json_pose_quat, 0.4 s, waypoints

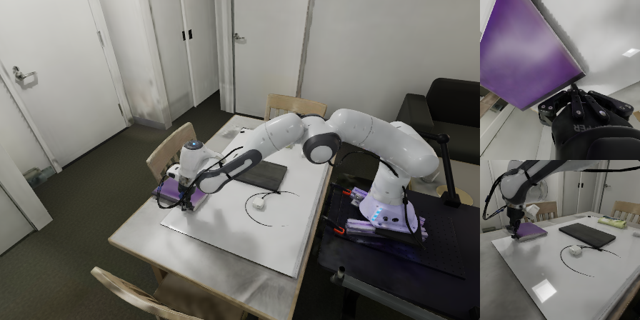R 774 325 29, 20 11 -97, -73 68 -7, 0. Camera 221 918 884, 34 -72 -61, -91 -42 -1
{"arm": {"position": [0.774, 0.325, 0.029], "rotation": [0.115, -0.398, 0.910, 0.012], "gripper": 0.000}}

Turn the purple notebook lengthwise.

{"arm": {"position": [0.738, 0.252, 0.029], "rotation": [0.000, -0.384, 0.923, 0.001]}}
